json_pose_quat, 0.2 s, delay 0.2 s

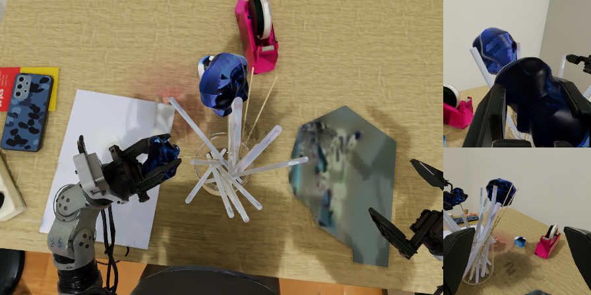R 212 -227 269, 58 81 10, 81 -59 7, 82. L 231 85 237, 51 -78 35, -86 -50 14, 36. Camera 149 19 701, 20 -1 -98, 12 -99 4
{"right": {"position": [0.212, -0.227, 0.269], "rotation": [0.317, -0.585, -0.327, -0.671], "gripper": 0.082}, "left": {"position": [0.231, 0.085, 0.237], "rotation": [0.444, 0.521, -0.232, 0.691], "gripper": 0.036}}

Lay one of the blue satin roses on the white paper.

{"right": {"position": [0.213, -0.227, 0.269]}, "left": {"position": [0.226, 0.097, 0.255], "rotation": [0.456, 0.506, -0.251, 0.688], "gripper": 0.000}}
